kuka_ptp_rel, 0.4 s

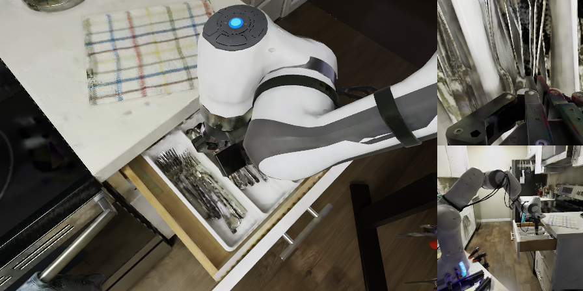R joints -6 46 -5 -92 1 140 49, 691 -133 -123, 4 -6 -100, 85 53 0, 6. Camera 685 143 429, 2 -45 -89, -100 -5 0

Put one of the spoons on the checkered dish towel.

PTP_REL {A1 0.67, A2 -10.74, A3 -0.94, A4 -10.51, A5 -0.25, A6 -0.15, A7 -0.55}
GRIP(0.4)
